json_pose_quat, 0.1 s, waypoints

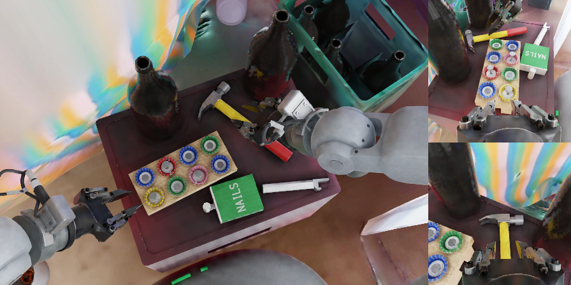R 439 -194 381, 56 32 -77, 50 -87 0, 36. L 341 53 424, 17 -62 -77, -97 -25 0, 27. Camera 136 -25 1389, 25 -10 -96, -36 -93 0
{"right": {"position": [0.439, -0.194, 0.381], "rotation": [0.087, -0.908, -0.245, -0.330], "gripper": 0.036}, "left": {"position": [0.341, 0.053, 0.424], "rotation": [0.207, 0.744, -0.574, 0.271], "gripper": 0.027}}

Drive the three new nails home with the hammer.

{"right": {"position": [0.448, -0.189, 0.365], "rotation": [0.089, -0.908, -0.244, -0.330]}, "left": {"rotation": [0.207, 0.744, -0.575, 0.271]}}
